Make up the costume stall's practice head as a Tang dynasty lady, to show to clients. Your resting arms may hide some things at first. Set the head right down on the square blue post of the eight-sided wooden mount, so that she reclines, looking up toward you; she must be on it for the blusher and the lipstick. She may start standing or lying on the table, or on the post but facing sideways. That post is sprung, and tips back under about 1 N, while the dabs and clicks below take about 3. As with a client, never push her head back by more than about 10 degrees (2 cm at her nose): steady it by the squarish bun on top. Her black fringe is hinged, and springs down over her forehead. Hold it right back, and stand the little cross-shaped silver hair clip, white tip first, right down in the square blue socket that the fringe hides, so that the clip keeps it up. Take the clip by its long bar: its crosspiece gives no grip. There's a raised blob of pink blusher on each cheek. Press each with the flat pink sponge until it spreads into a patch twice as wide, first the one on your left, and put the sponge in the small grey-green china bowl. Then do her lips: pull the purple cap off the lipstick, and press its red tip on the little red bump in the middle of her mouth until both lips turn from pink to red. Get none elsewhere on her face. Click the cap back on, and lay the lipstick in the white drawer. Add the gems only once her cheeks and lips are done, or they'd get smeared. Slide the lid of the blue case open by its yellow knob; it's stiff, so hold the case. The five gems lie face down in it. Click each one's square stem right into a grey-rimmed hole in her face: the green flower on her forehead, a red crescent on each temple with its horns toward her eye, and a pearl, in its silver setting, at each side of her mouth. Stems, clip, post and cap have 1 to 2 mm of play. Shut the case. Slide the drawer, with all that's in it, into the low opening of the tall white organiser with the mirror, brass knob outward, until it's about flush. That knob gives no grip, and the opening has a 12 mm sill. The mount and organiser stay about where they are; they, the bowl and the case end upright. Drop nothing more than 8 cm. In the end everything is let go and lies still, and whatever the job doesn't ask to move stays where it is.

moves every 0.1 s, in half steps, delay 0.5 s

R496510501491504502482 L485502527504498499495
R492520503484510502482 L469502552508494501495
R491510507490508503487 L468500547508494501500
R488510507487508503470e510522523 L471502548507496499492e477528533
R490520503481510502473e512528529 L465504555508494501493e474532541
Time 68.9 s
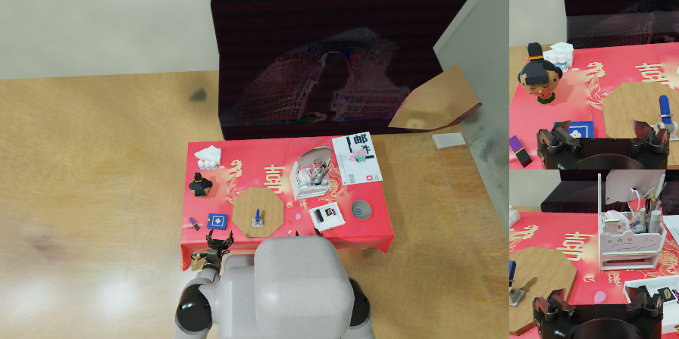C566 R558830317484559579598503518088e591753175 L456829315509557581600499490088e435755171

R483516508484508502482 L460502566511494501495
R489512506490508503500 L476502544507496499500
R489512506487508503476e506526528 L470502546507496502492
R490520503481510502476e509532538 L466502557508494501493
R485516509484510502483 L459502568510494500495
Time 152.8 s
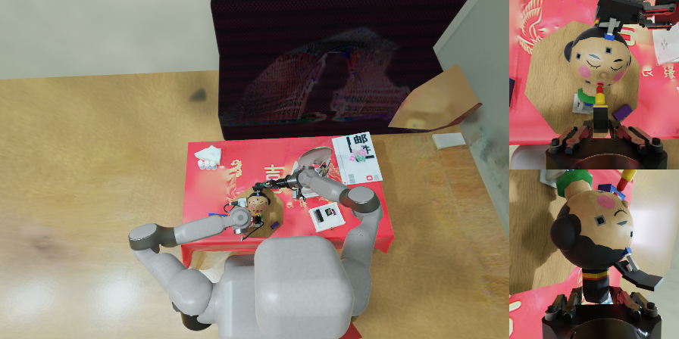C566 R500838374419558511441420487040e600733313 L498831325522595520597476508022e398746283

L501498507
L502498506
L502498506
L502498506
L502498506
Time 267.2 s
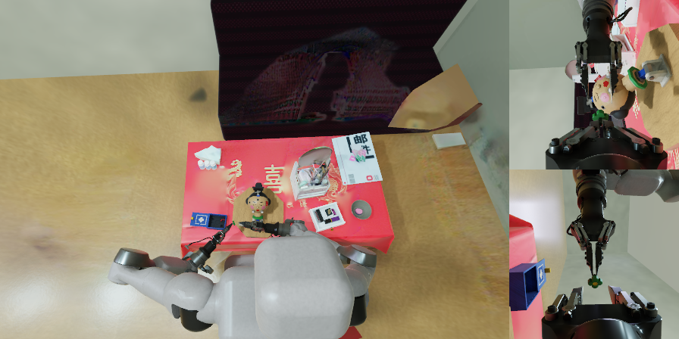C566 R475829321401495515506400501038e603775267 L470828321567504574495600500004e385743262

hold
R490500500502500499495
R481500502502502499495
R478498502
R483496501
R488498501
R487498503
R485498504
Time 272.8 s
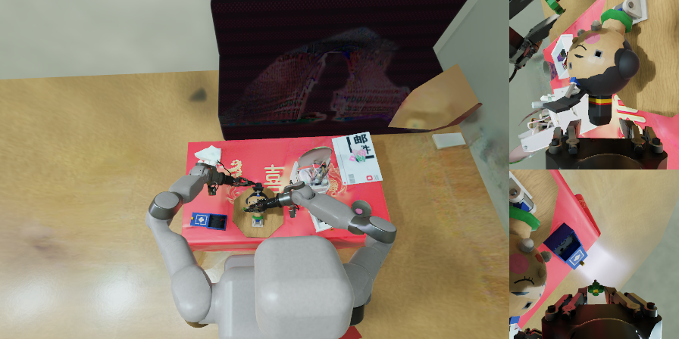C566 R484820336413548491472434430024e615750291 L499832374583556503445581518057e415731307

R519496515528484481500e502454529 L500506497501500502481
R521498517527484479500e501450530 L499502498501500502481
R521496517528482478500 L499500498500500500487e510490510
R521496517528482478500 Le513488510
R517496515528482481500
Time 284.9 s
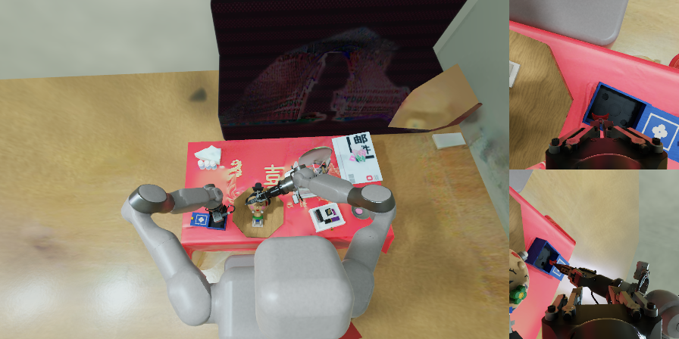C566 R486806339411537474472410467039e608724312 L455848336503600492407499463004e407702307

R494496495476512508500 L533440523486480495498e500496500
R495498496479512509500e496504501 L531446524488482494497
R495498496479512509500e494502505 L528446524489482496497
R494500495476514508500 L533440523488478497497
R495502494479510506500 L527450525492484496497
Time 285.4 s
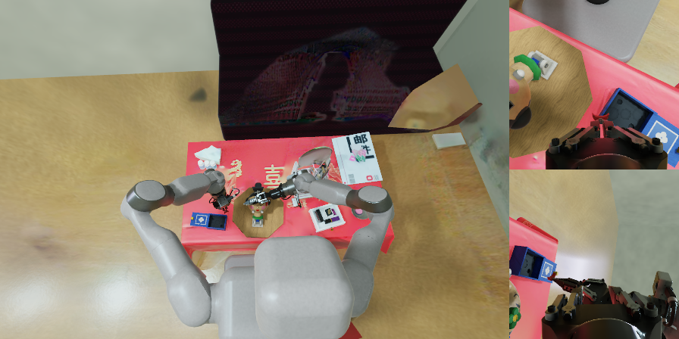C566 R484804338406527477476404485039e607726312 L461836339506598481414496449004e408697308

R495504491478512507500 L519464521495490496497
R490498497473516511500 L514468512493490498497
R491502492469518512500e496516495 L510480510497494500497
R491500495467518513500e495514496 L505492509
R491504492467516510500
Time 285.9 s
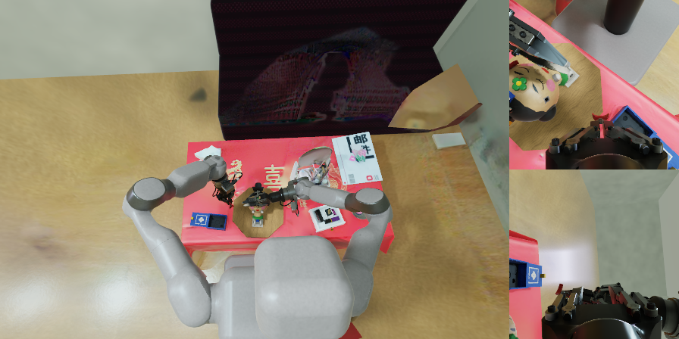C566 R482804337403516484483402508039e607730311 L469822343515595472424492435004e410696309

R491504492467518510500
R491504492469518512500
R492506493469518512500
R492504496469518512500
R492504496469518512500
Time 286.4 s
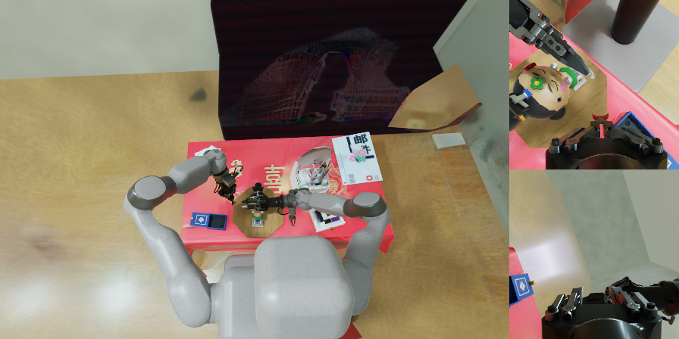C566 R480804338400503499497407536039e607735309 L471819345517594469427491432004e411695309

R494506495467518510500
R495508496467520510500
R493506498470520511500
R492508496470520511500
R493508501467520510500
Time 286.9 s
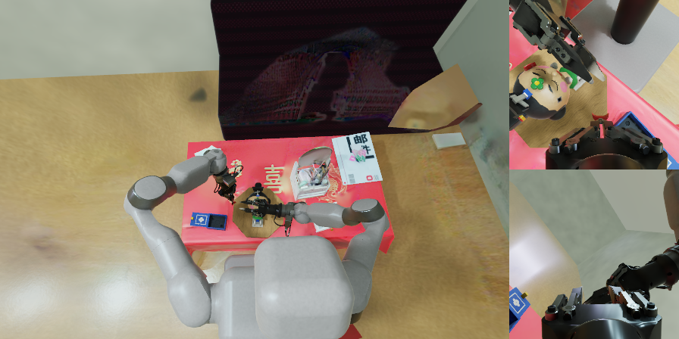C566 R478805338402495517514422561039e607741305 L471818345516594470427491432004e411695309

R490508497467518510500
R490508497470518511500
R490508497470520511500
R493510501469520512500
R492510499469520512500e502530473
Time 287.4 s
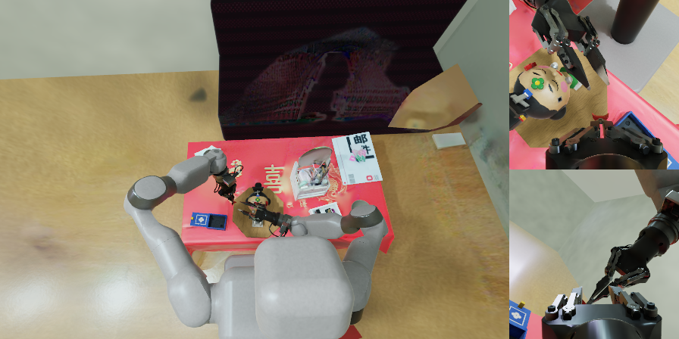C566 R477808338407495537533444576039e607747301 L471818345517594470427491432004e411695309

R493510501469520509500e502530470
R494512499467520510500
R497510502470520511500
R496510501472518509500
R494504499482512506500
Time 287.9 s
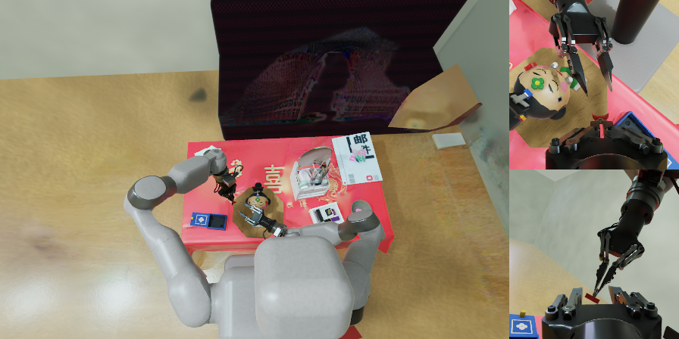C566 R475812339416500554552470580039e606753297 L471818345517594470427491432004e411695309

R494504502482512506500e500518480
R495510504475516507500e497522477
R496504501482510506500
R496498501489506506500
R500502503490508503500
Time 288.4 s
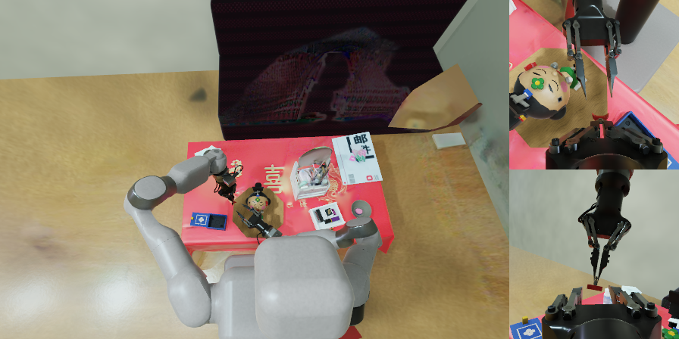C566 R474815339425509566565494575039e605758292 L471818345517594470427491432004e411695309

R497500500494506502500
hold
hold
hold
hold
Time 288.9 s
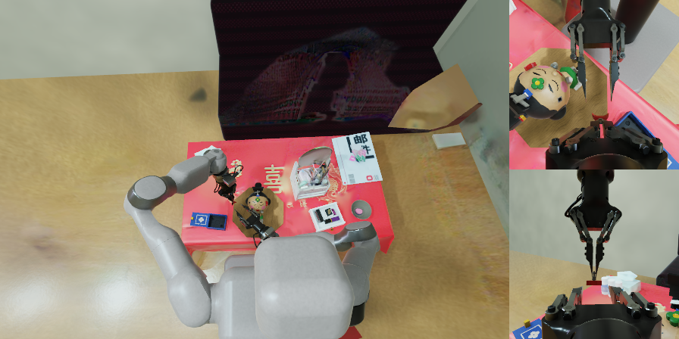C566 R474818340431517570572508569039e605761290 L471818345517594470427491432004e411695309

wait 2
R493500508500500500495
R488502514498500501495
R485504517
R489504516
R493502511
R493502511
R491502512
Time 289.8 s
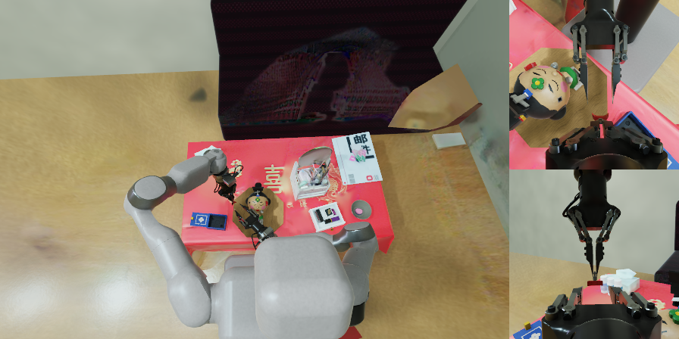C566 R472818341432518571573510568035e603762290 L471818345517594470427491432004e411695309

R493500511
R496502508
R496502505
R498502504500500500484
R500500503500500500484e502504493
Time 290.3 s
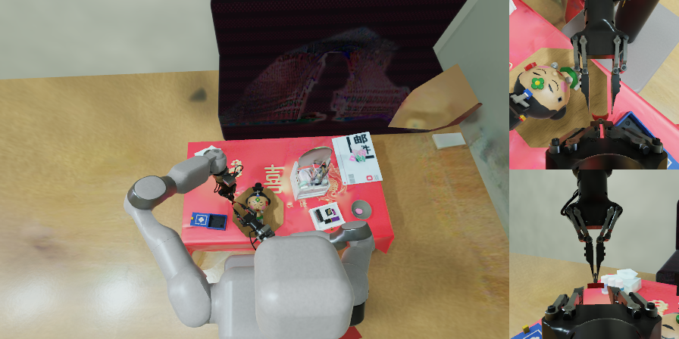C566 R470818344431517571573510568035e601763291 L471818345517594470427491432004e411695309

R500500503500500500489
R501500502502500499494
R501500502502500499494
R501500502500500500494
R501500502500500500504
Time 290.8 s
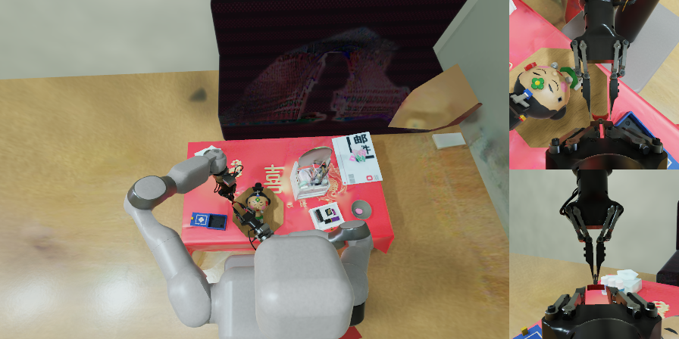C566 R469819345432517571573510568025e600763291 L471818345516594470427491432004e411695309

hold
hold
hold
L500500500500500500514
L500500500500500500509
L500500500500500500506
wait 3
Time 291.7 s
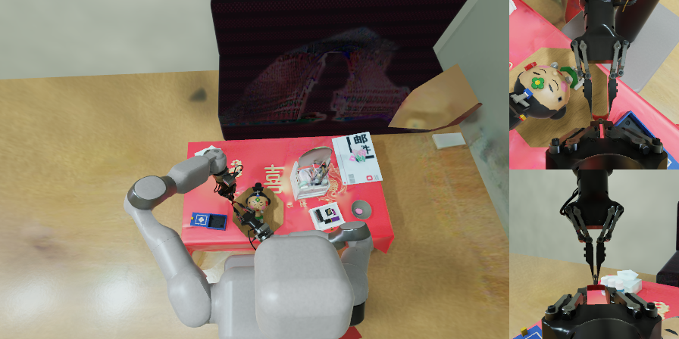C566 R469818345432517571573510568025e600764291 L471818345516594470427491432006e411694309

L497474512502502499500
L495446526506504498500
L496456528507502499500
R503502500491506505500 L510472535516512498540
R506504501481512512500 L522478544525522496540
R504502499476516518500 L533476553529524495535
R503502498474518522500 L534482550529524495516
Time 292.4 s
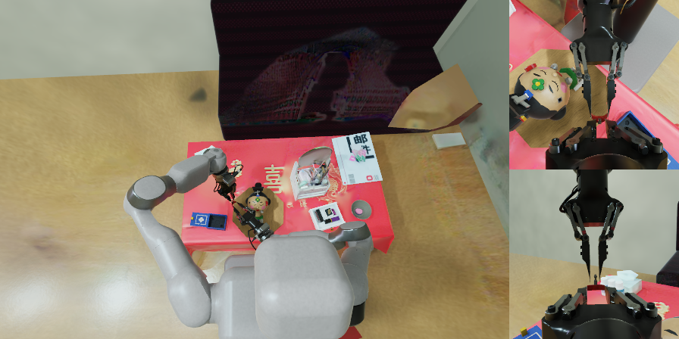C566 R469818345432517571573510568025e600764290 L470814347517594471426492433013e411693309

R503500498474518522500e498528461 L536494543528526494506e493506498
R503502498473518521500e500530457 L536500543527528492500e493516498
R504504499472518522500 L541516534523528490500
R503500498473518524500 L542526531521530491500
R502498499474518522500 L544540524520532490500
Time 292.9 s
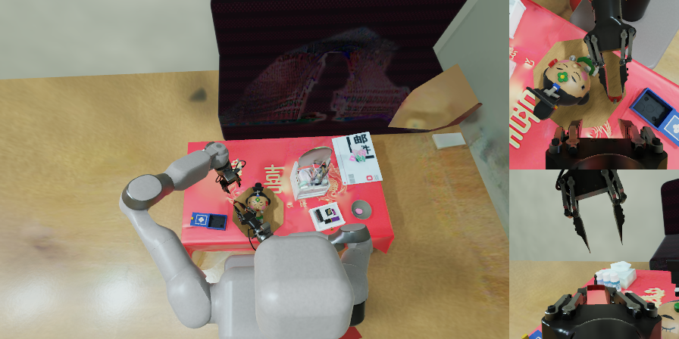C566 R471820346438521575578528556025e600766287 L476808359516598489416508446057e410689308

R500500497473518521500e493528452 L547550522520530490500
R499498498484510512500e496526455 L523536507509516495500
R499500496484510512500 L524538504506516495500
R502502499479514516500 L533546517512524493500
R499496498485510514500 L526546505508520494500
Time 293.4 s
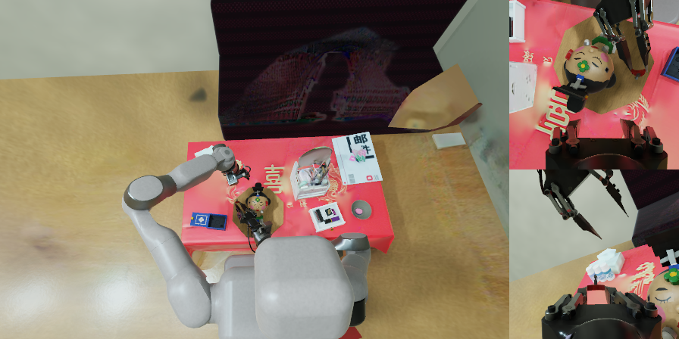C566 R473822347447531579577556530025e599772278 L488813370525596508406526479058e412693310

R502498499485510514500e492520461 L525548503506518495500
R502500499479514516500e488524451 L527558509509520495500
R499502496481512515500 L525556503506516495500
R502498499481512515500 L516554498502506499500
R504502499476516518500 L514556499
